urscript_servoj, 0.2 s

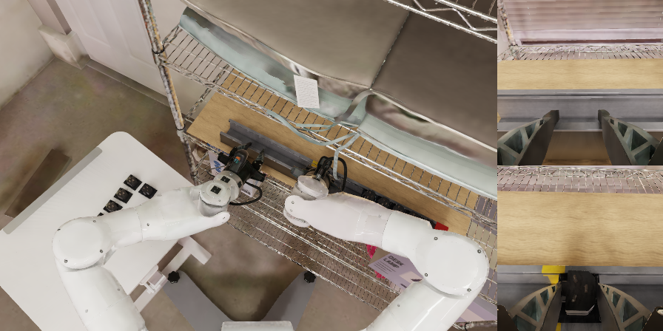R joints 43 -55 -45 -114 163 -16 -70, 499 -203 241, 62 -35 -71, -49 -87 0, 30. L joints -9 -53 24 -105 -107 -2 35, 576 -14 238, 80 -45 -39, -49 -87 0, 44. Camera 72 22 1206, 43 -2 -90, 0 -100 2
servoj([0.7442, -0.9549, -0.7925, -1.9867, 2.8495, -0.2834, -1.2204]) # right
rq_move(167) # right
servoj([-0.1630, -0.9308, 0.4132, -1.8289, -1.8623, -0.0332, 0.6086]) # left
rq_move(127) # left

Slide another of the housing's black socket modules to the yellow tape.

servoj([0.6692, -0.9935, -0.7132, -1.9219, 2.8338, -0.2820, -1.2613]) # right
rq_move(172) # right
servoj([-0.1548, -0.9322, 0.4244, -1.8294, -1.8689, -0.0206, 0.6116]) # left
rq_move(126) # left
